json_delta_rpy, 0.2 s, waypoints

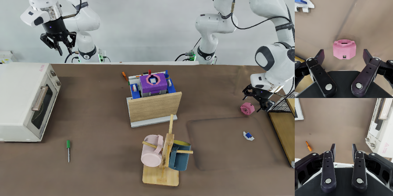R 401 -367 344, 0 0 -100, 12 -99 0, 36. L 505 536 84, -2 -2 -100, -83 -55 3, 85. Camera 1031 -35 884, -58 3 -81, 1 100 2

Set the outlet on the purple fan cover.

{"right": {"position": {"x": 0.0, "y": 0.1, "z": 0.1}, "rotation": {"roll": 0.1, "pitch": 0.0, "yaw": -0.3}, "grip": 0.42}, "left": {"position": {"x": -3.9, "y": -1.4, "z": -33.4}, "rotation": {"roll": 0.0, "pitch": -0.1, "yaw": 0.7}, "grip": 0.95}}
